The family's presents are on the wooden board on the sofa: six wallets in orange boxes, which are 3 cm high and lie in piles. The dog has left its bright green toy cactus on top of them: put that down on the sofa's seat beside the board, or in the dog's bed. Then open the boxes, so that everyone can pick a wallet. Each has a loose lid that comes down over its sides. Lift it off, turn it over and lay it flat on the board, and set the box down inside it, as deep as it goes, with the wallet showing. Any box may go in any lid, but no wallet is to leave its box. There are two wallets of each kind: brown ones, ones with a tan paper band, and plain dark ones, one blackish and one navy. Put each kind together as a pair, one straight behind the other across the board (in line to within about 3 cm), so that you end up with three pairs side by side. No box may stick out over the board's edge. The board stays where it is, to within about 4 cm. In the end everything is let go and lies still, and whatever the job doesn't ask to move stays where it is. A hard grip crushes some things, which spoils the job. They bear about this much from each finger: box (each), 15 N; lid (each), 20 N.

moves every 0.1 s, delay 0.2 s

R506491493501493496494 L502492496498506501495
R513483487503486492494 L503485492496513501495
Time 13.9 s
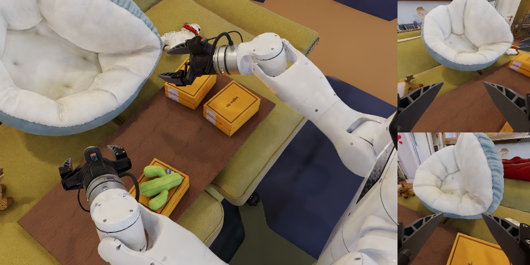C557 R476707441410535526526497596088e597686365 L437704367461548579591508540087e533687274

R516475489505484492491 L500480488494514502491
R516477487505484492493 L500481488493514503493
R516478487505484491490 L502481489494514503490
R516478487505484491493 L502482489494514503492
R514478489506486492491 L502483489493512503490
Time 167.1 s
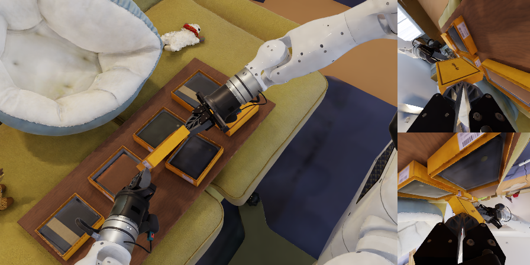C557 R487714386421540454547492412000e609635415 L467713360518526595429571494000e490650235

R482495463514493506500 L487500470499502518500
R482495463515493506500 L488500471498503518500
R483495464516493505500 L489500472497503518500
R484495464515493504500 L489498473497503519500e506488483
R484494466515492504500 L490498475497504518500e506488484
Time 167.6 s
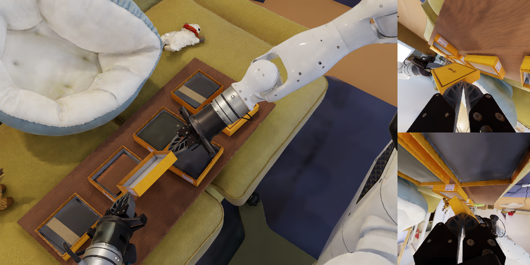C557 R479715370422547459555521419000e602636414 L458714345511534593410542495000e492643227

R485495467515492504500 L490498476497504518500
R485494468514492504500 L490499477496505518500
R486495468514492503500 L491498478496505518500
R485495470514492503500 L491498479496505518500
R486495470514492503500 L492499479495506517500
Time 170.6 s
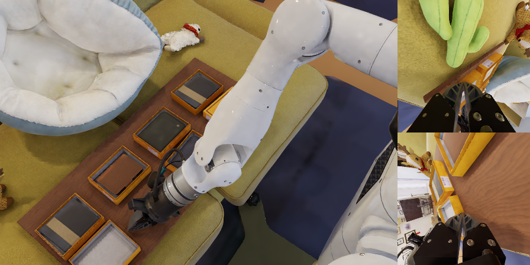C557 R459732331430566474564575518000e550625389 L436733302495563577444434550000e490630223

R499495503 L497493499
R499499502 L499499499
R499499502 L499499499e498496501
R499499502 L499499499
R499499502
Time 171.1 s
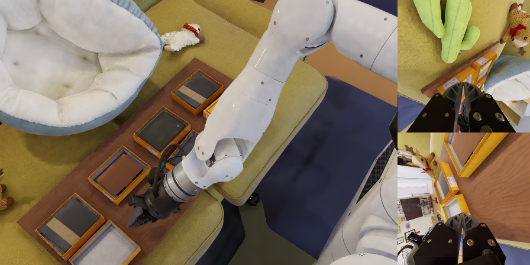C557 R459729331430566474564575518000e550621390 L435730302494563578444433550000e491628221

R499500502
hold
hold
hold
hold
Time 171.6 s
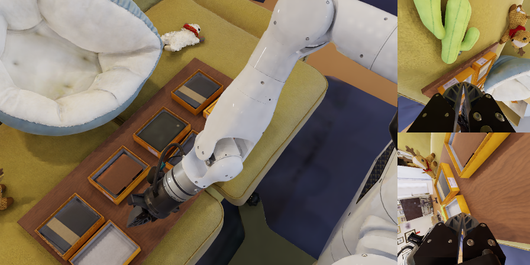C557 R459729332430566474564575518000e550621390 L435730302494563578444433550000e491627221

R502491505 L502491504500499499500
R504482509499501500500 L503482508499498498500
R508483519 L505481518499497497500
R512489525500502500500 L509485528500497497500
R514496531 L513491532500498497500
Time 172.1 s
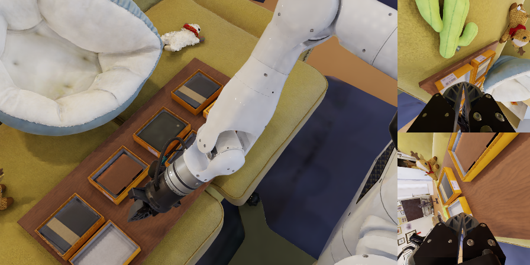C557 R460724335430566474564575517000e553618394 L436725306494564576440436549000e491625220

R514499530500502501500 L513496531500498497500
R514500531 L514498533500498497500
R515501530500502500500e512489509 L515499533499498497500
R514500531e511488508 L515498533499499497500
R515501531501502500500 L515498533500499497500
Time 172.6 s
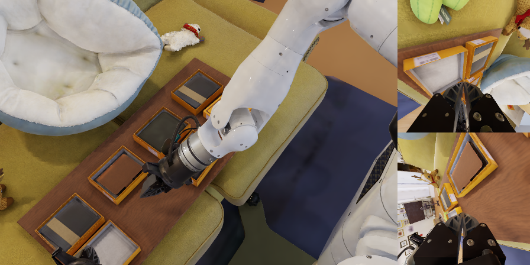C557 R467723351428565477564576514000e561613401 L443724322494566575434441546000e490625222

R515500532 L514498532500498497500
R515500530500502500500 L514498532499498496500
R514500532 L514498533499498496500
R514500530500502500500e509489504 L514498533499498497500
R514500532e507488502 L514499532499498497500
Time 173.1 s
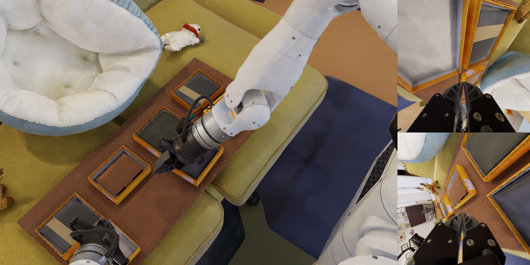C557 R474723367427565479564576512000e569609405 L450724338495567574429446545000e486626228

R515501532500502500500 L514498533500498497500
R514500534 L514498533500498497500
R514500532500502500500 L514499532499498497500
R513500533e505492501 L514499532499498497500
R514500532501502500500e502491499 L514499533500498497500
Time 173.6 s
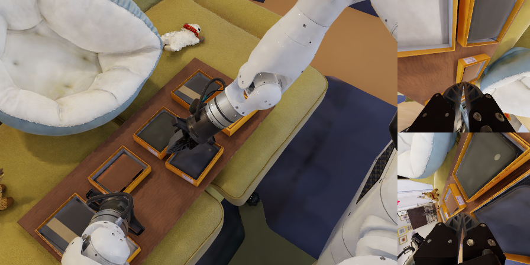C557 R481723383426565481564576509000e574606408 L456724354495569572423451542000e482629238

R514500533502503500500 L514500532499498497500
R514500532 L513501531499498496500
R514501532500502500500 L513499532500498496500
R514500533e502496500 L512500531499497497500
R514500532500502501500e498496498 L513500531499497497500
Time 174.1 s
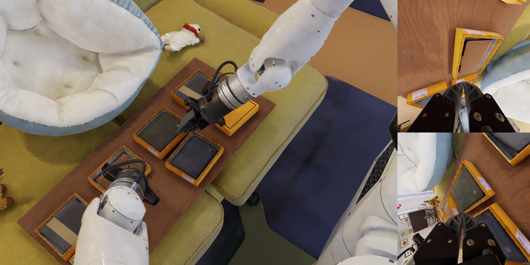C557 R488723399425564484564576507000e578604410 L464723371497570571419457539000e478631250

R514501534501502500500 L513499532499498497500
R515501533501502499500 L513500532499498497500
R514500533501502500500 L513500532499498497500
R514500532500502501500e500501500 L513500531499497497500
R515501532500503500500e496502499 L512500532499497497500
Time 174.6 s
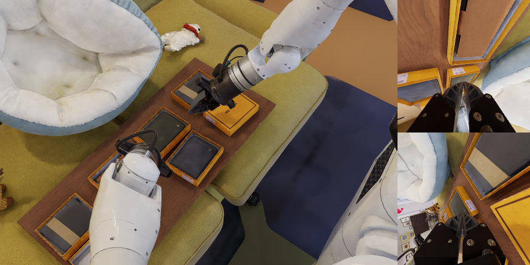C557 R495723415424564486564577505000e581603411 L471723387498572569415463536000e478635264

R516503532 L513500532499498497500
R514501531501502500500 L512500531499497497500
R515501532 L512500531499497496500
R516502531500502500500e498508501 L513500532499498496500
R515501532e495509500 L512500531499497497500
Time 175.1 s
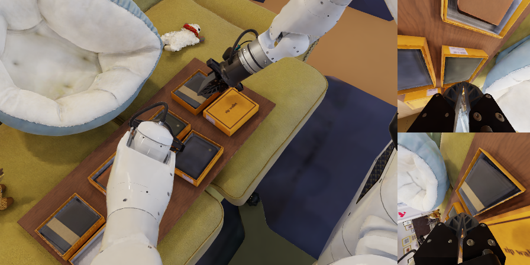C557 R503723432423563489563578502000e582606412 L478723405500573568410470532000e481638280

R516503531501502499500 L512500531499497497500
R514502529 L512500529499498497500
R512502524 L509500524500498497500
R509502520500501500500e496510500 L507501519500498498500
R506502511e492506498 L503502510
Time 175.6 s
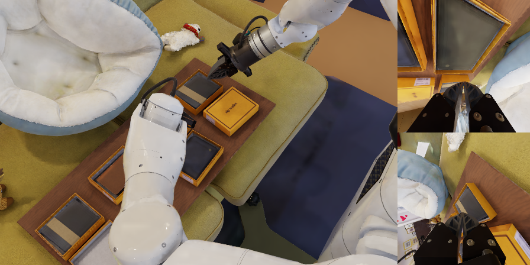C557 R509723445423563491563577500000e583610412 L484723418501574567408475529000e485640292

R506503507 L503501508499499499500
R505501508 L502501509
R505501510500501500500 L504500510500499499500
R505501508 L503500508
R504501506e494504498 L501501506499499499500
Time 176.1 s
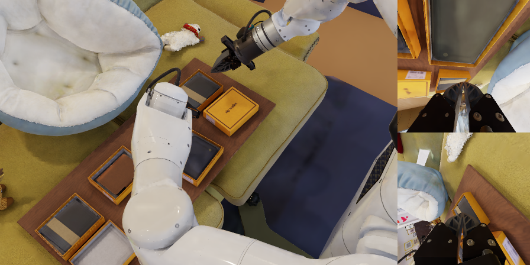C557 R511723451423563492563578499000e582613412 L486723423501574567407476528000e489641299

R503500507e493504498 L502500506
R504503506 L501500506500499499500
R503502506 L501500506
R502501503 L500500503
hold
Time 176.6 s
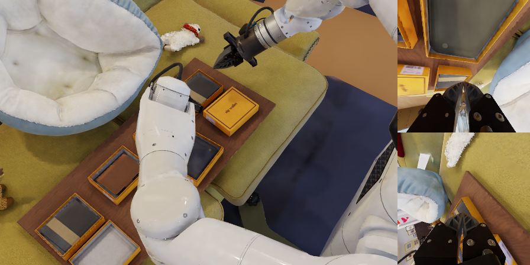C557 R513723454423563493563578499000e581615412 L487723427501575566406478527000e491642302

hold
hold
R498509500 L501510499
R495518501 L502520498500499499500
R496523499 L502525498
R498523497 L501524499
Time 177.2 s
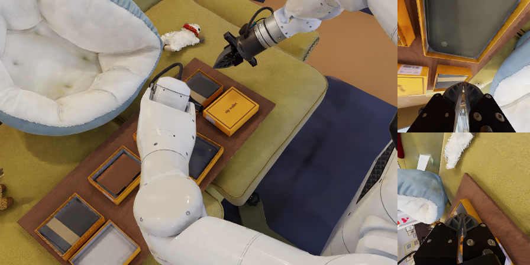C557 R512726455422563493563578499000e581619412 L488726427502574567406478527000e493643303

R499518497 L501518500
R498512496 L501513500
R496505495 L502507502
R495502494 L504503504
R493500493 L506501506
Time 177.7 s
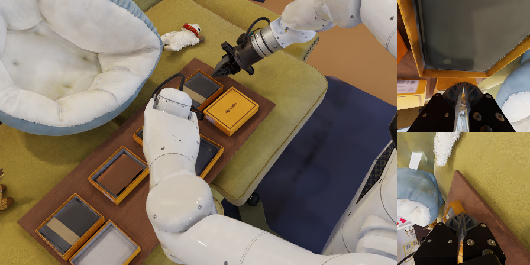C557 R511734454423563493563578499000e580626412 L488734428502575567406479526000e496647305

R492499493 L507501506
R495499495 L504501503
R496499496 L504500502
R496492496 L505493502
R496485496 L505486502
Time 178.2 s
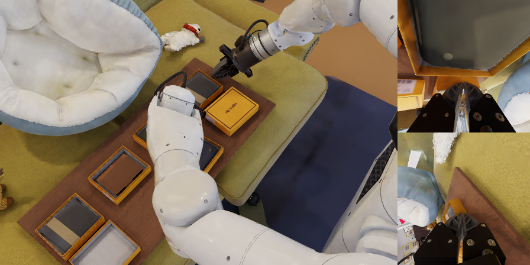C557 R510734453423563493563577499000e579623411 L489734429501575566406478526000e497646306

R493473493 L503472498
R492464489501499501500 L501463494503501500500
R487466481 L496466487504501500500
R484473473501499502500 L493473479503501499500
R483482467 L491482473
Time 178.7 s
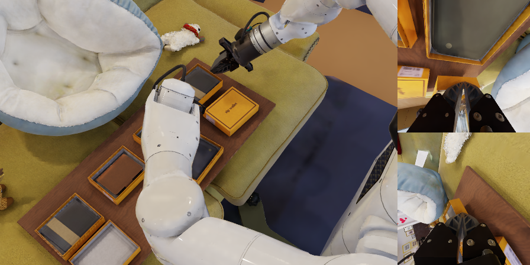C557 R507721448423563494563578501000e578610410 L487722424500574567406477525000e490642298

R483486466500498501500 L491487473503501500500
R483492465 L491492472503501500500
R483494465500499501500 L491495471503501499500
R483496463500499501500 L490498470
R482497463500498501500 L490500469502501499500
